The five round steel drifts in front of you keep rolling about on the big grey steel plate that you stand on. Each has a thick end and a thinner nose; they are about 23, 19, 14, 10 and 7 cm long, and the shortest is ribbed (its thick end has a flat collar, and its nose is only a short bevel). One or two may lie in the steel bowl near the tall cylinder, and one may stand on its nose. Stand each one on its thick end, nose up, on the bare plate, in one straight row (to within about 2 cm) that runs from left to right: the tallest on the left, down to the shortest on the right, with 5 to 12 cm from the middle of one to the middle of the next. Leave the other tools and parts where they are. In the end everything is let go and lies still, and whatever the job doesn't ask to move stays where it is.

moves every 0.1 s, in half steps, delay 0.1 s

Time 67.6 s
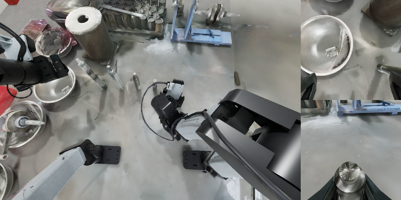C572 R527624310521534592597499478033 L414586304480584549593500538097

R511518487
R513520485493498498528
R513520485493498498528
R513520485493498496525
R514526482490498494500
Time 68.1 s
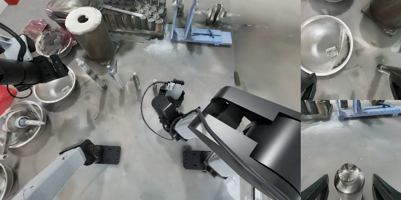C572 R526623310521531593597503477058 L414586304480584549593500538097

R513526485490498492500
R509522487490500494500
R504516493493500496500
R499502480493498498500
R494486467
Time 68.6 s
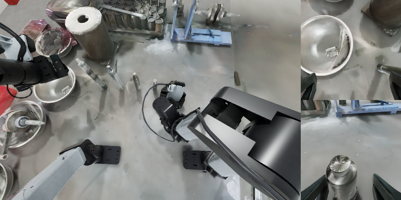C572 R528625309521533592597501477059 L414586304480584549593500538097

R488466443
R485448430
R496444425501506498500
R510448425498512492500
R519454434497514488531
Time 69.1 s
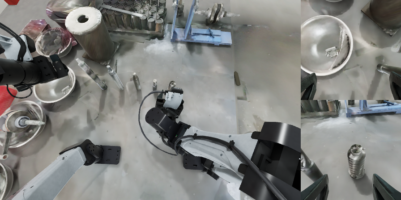C572 R521618297514535593599505484059 L414586304480584549593500538097

R517452442499514488531
R520462456501512487524
R525468467501512487508
R526476481503512489505
R521476493504510493500
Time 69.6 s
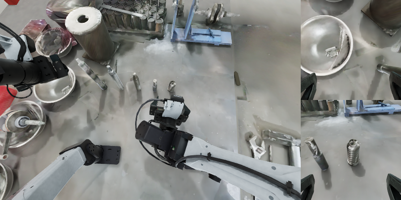C572 R520612287517537591598502481097 L414586304480584549593500538097

R514476499507508496500
R509476502508506498500
R505474503508504500500
R503474503508504500500
R501476504508502500500
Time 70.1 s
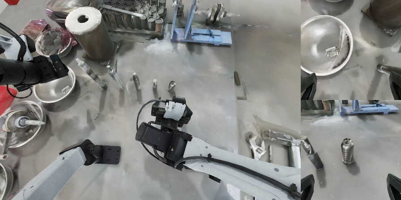C572 R522612286520537591598500478097 L414586304480584549593500538097

R501484504506502499500
R500492502
hold
hold
hold
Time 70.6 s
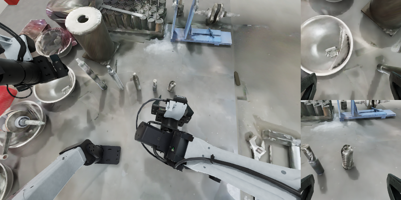C572 R523609287521534592597501477097 L414586304480584549593500538097

hold
hold
hold
hold
hold
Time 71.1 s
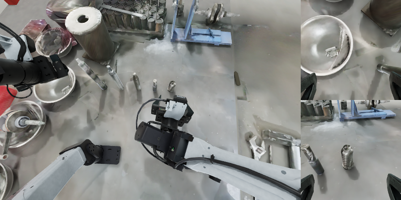C572 R523609287521534592597501477097 L414586304480584549593500538097

hold
hold
hold
hold
hold
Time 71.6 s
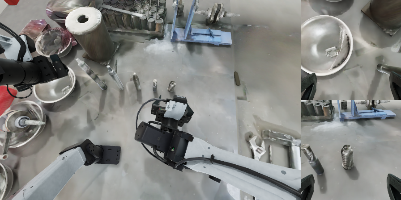C572 R523609287521534592597500477097 L414586304480584549593500538097

hold
hold
hold
hold
hold
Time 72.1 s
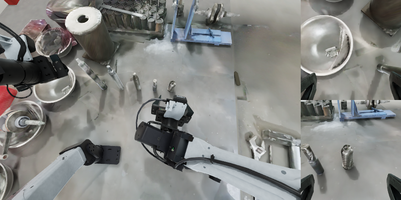C572 R523609287521534592597500477097 L414586304480584549593500538097

done
